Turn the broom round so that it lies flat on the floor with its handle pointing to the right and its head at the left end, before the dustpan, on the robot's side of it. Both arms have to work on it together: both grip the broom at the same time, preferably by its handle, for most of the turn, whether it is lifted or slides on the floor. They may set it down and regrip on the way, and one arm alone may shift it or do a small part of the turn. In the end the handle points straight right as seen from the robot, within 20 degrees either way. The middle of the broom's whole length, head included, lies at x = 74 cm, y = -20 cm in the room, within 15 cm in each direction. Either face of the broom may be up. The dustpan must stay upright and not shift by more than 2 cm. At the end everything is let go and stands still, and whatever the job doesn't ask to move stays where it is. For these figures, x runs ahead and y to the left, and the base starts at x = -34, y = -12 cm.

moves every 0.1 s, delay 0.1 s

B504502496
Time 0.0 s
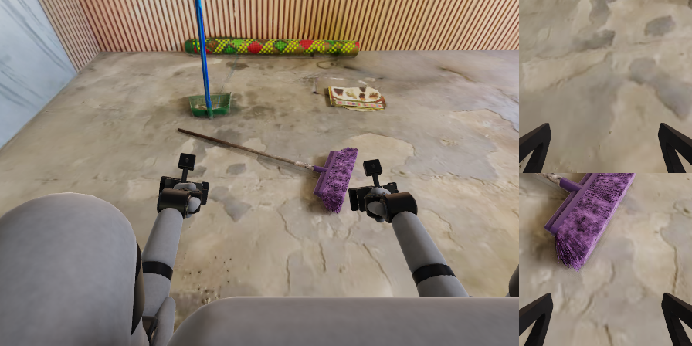C546 R589659381512569572598480502089e577603266 L444655384485565575598522500089e457603266

B509504494
B513507493
B516508492
B517509492
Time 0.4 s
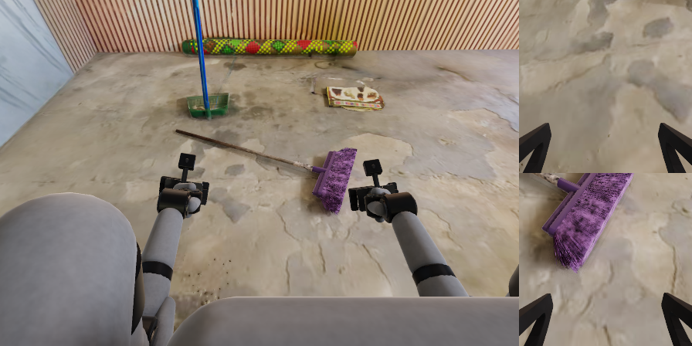C546 R589659381512569572598480502089e577603266 L444655384485565575598522500089e457603266

B517509492
B517509492
B517509492
B517509492
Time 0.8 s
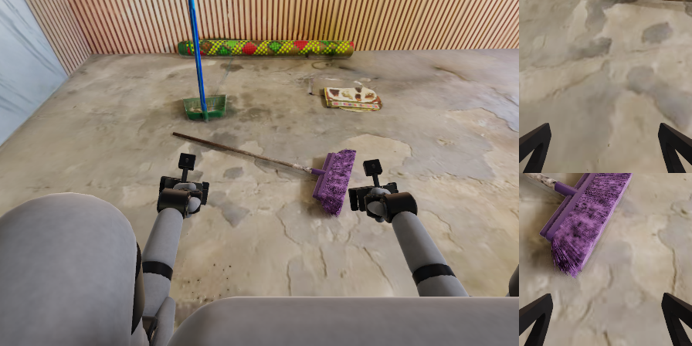C546 R589659381512569572598480502089e577603266 L444655384485565575598522500089e457603266

B518508491
B518508491
B518508492
B517509492
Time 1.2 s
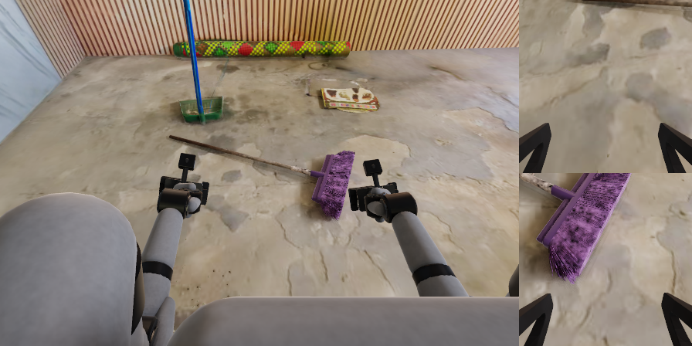C546 R589659381512569572598480502089e577603266 L444655384485565575598522500089e457603266

B517509492
B517509492
B517509492
B517509492
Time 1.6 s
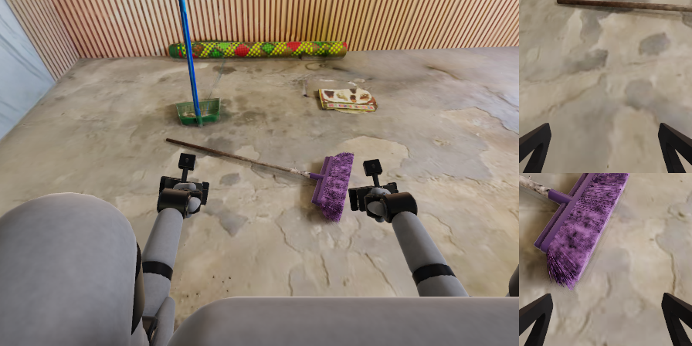C546 R589659381512569572598480502089e577603266 L444655384485565575598522500089e457603266

B517509492
B517509492
B517509491
B517509492
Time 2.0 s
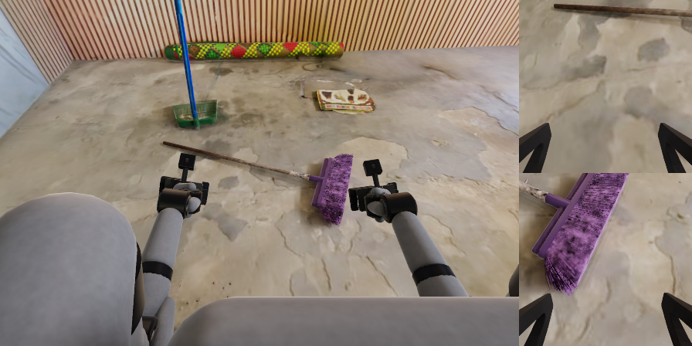C546 R589659381512569572598480502089e577603266 L444655384485565575598522500089e457603266

B517508492
B517508492
B517508492
B517509491
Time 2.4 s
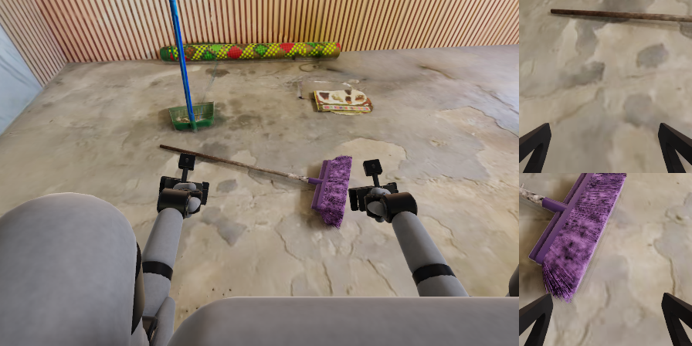C546 R589659381512569572598480502089e577603266 L444655384485565575598522500089e457603266

B517509491
B517509492
B518509492
B518509492
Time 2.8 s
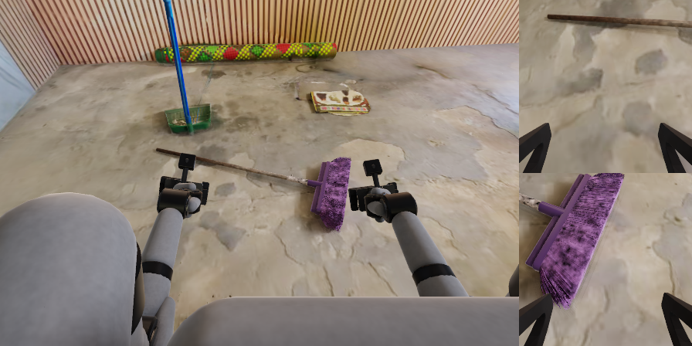C546 R589659381512569572598480502089e577603266 L444655384485565575598522500089e457603266

B518509492
B517509492
B517509492
B517509492
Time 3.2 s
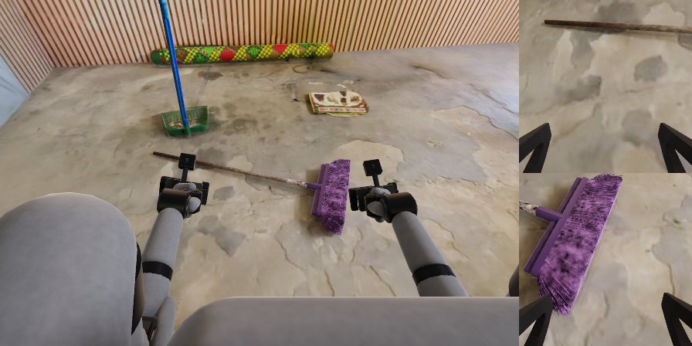C546 R589659381512569572598480502089e577603266 L444655384485565575598522500089e457603266

B517509491
B517509491
B517508492
B517508492
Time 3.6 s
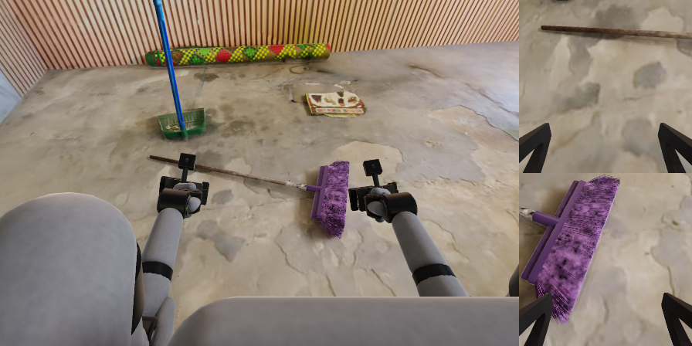C546 R589659381512569572598480502089e577603266 L444655384485565575598522500089e457603266

B517508492
B517509492
B517509492
B517509492
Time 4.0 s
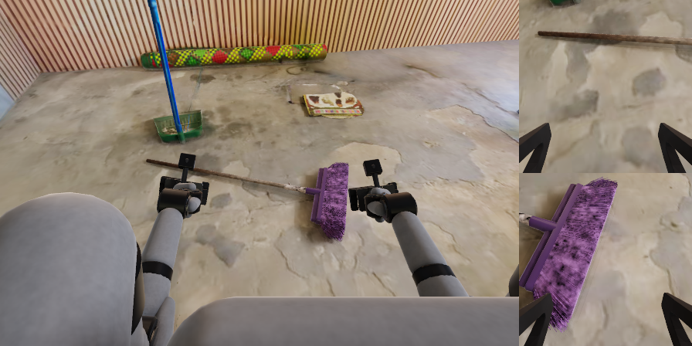C546 R589659381512569572598480502089e577603266 L444655384485565575598522500089e457603266

B517509492
B517509492
B517509491
B517509492
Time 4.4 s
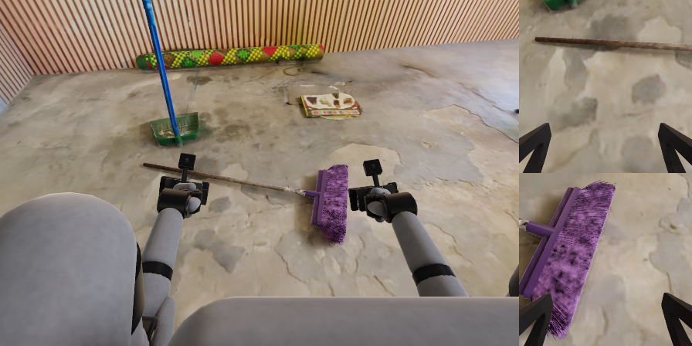C546 R589659381512569572598480502089e577603266 L444655384485565575598522500089e457603266

B517509491
B517509492
B517509492
B517509492
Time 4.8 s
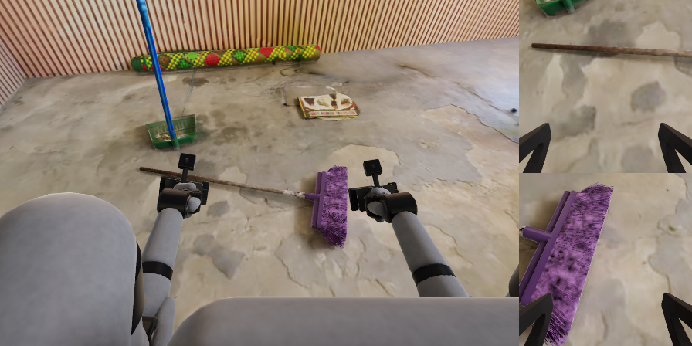C546 R589659381512569572598480502089e577603266 L444655384485565575598522500089e457603266

B517509492
B517508492
B517508491
B517508492
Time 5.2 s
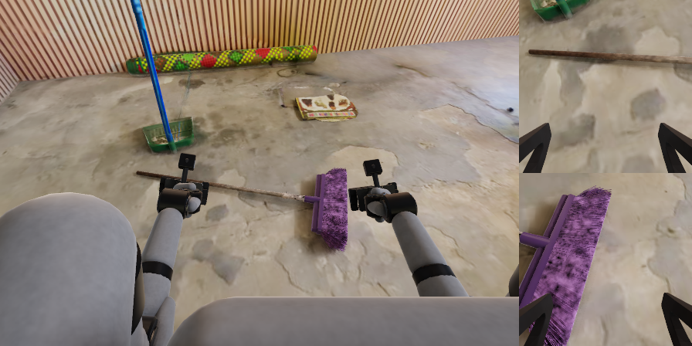C546 R589659381512569572598480502089e577603266 L444655384485565575598522500089e457603266

B517509492
B517509492
B517509492
B517509491
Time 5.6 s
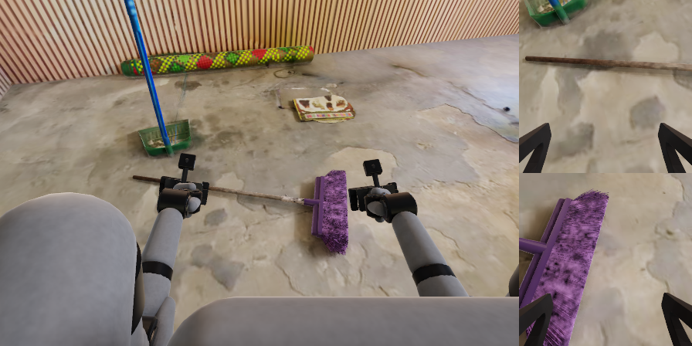C546 R589659381512569572598480502089e577603266 L444655384485565575598522500089e457603266

B517509491
B517509492
B517509492
B517509492
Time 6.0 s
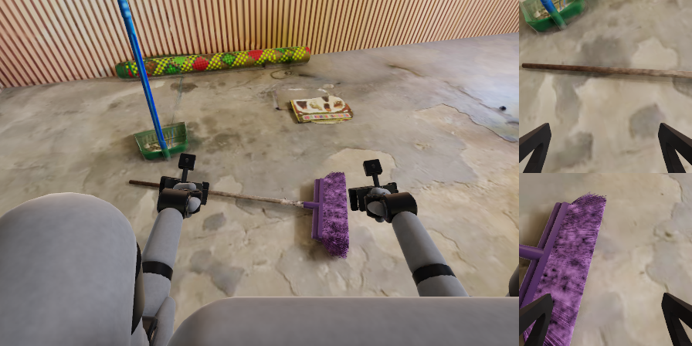C546 R589659381512569572598480502089e577603266 L444655384485565575598522500089e457603266

B517509492
B517509492
B517509492
B517509492
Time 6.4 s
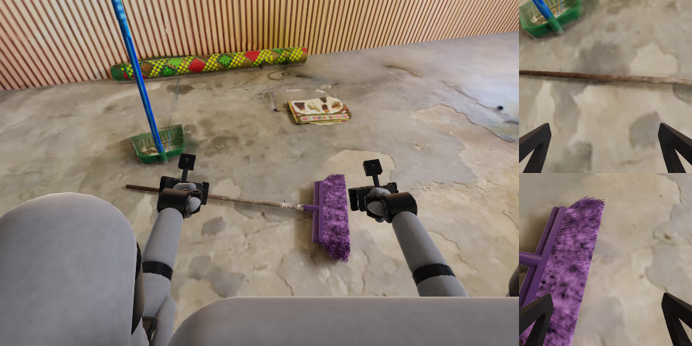C546 R589659381512569572598480502089e577603266 L444655384485565575598522500089e457603266

B517509492
B517509491
B517509491
B517508492
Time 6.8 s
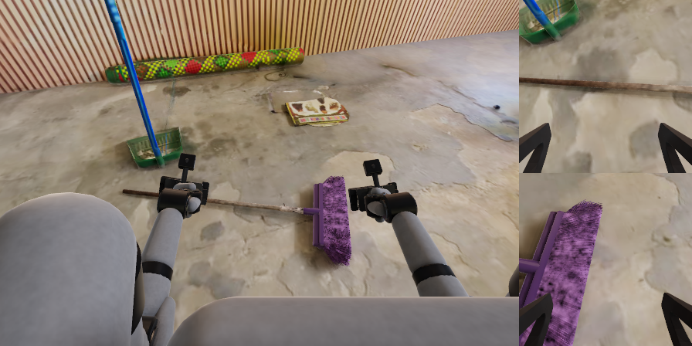C546 R589659381512569572598480502089e577603266 L444655384485565575598522500089e457603266

B517508492
B517508492
B517509492
B517509492
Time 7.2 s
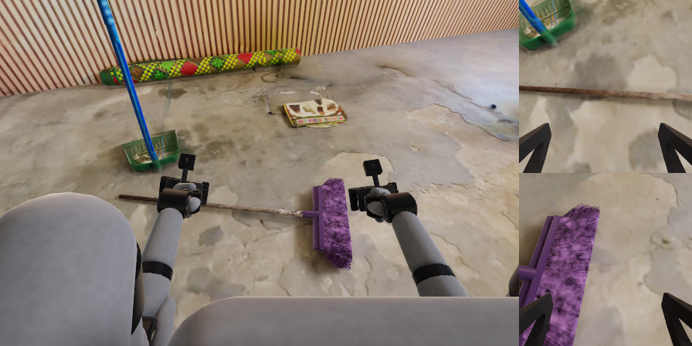C546 R589659381512569572598480502089e577603266 L444655384485565575598522500089e457603266

B517509492
B517509492
B517509492
B517509491
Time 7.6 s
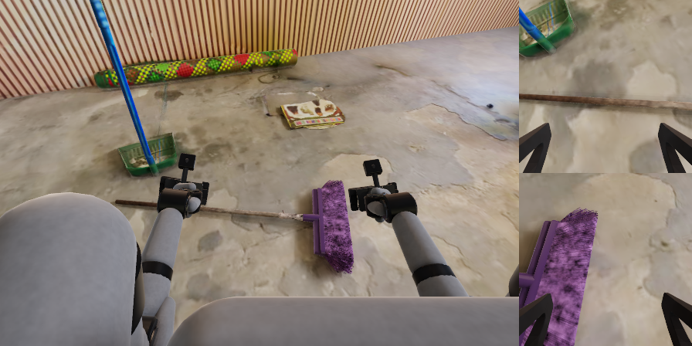C546 R589659381512569572598480502089e577603266 L444655384485565575598522500089e457603266

B517509491
B517509492
B517509492
B517509492
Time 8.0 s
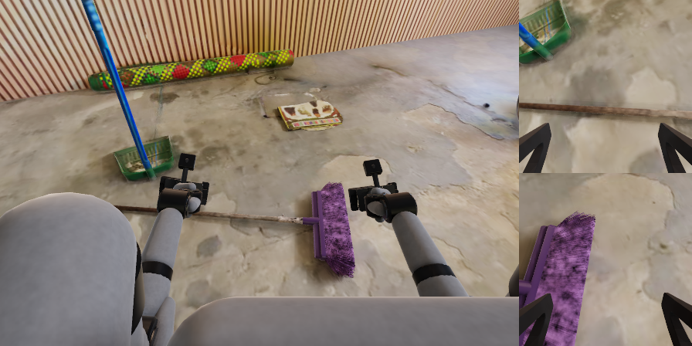C546 R589659381512569572598480502089e577603266 L444655384485565575598522500089e457603266

B517509492
B517509492
B517509492
B517509492
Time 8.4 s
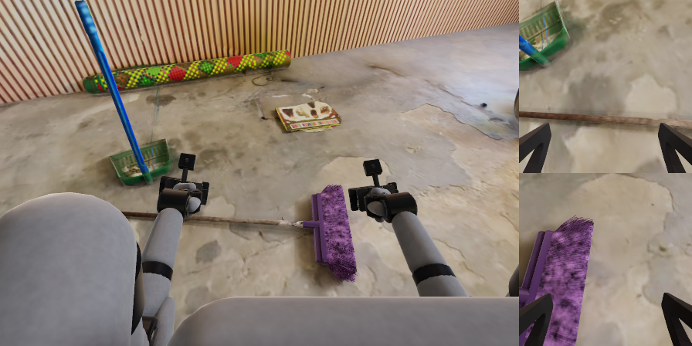C546 R589659381512569572598480502089e577603266 L444655384485565575598522500089e457603266

B517509492
B517509491
B517509491
B517509492
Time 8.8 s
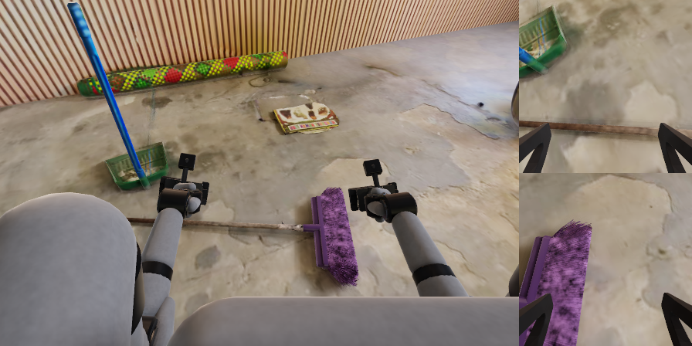C546 R589659381512569572598480502089e577603266 L444655384485565575598522500089e457603266

B517508492
B517508492
B517508492
B517509492
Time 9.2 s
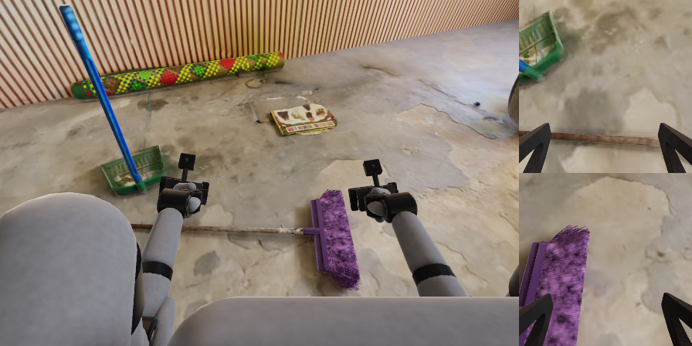C546 R589659381512569572598480502089e577603266 L444655384485565575598522500089e457603266

B517509492
B517509491
B517509492
B516509492
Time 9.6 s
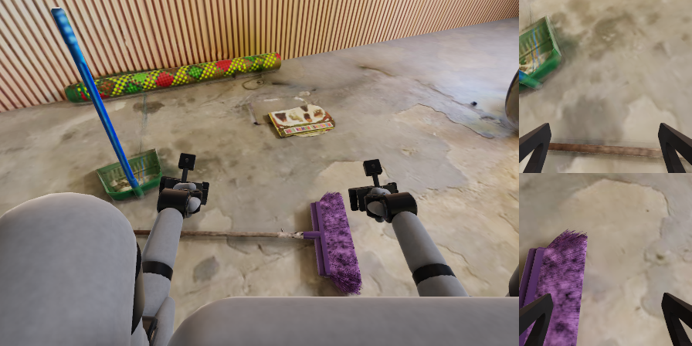C546 R589659381512569572598480502089e577603266 L444655384485565575598522500089e457603266

B516509492
B516509492
B517509491
B517509491
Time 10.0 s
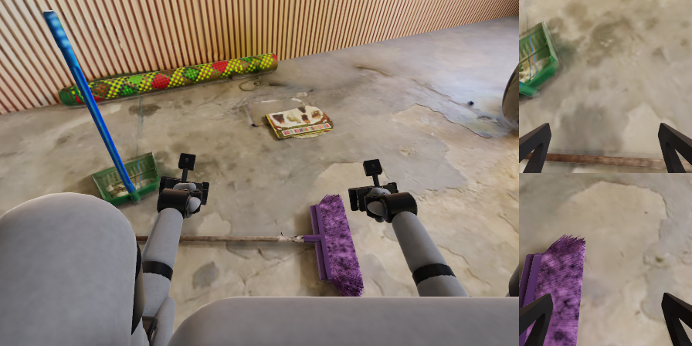C546 R589659381512569572598480502089e577603266 L444655384485565575598522500089e457603266

B517509492
B517509492
B517509492
B517509492
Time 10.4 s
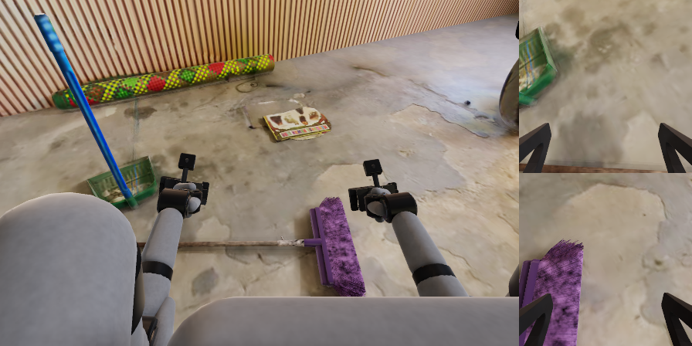C546 R589659381512569572598480502089e577603266 L444655384485565575598522500089e457603266

B517509492
B517509492
B517509492
B517509492
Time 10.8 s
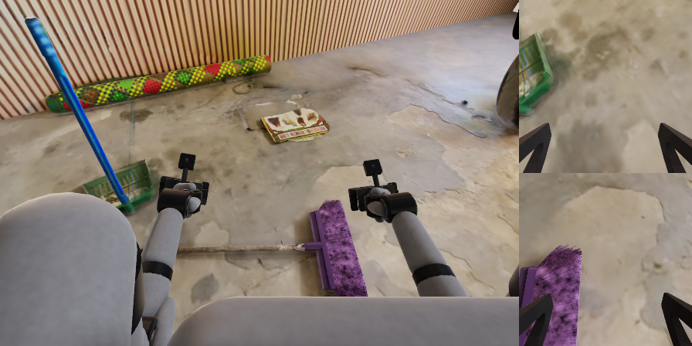C546 R589659381512569572598480502089e577603266 L444655384485565575598522500089e457603266

B517509492
B517509492
B517508491
B517508491
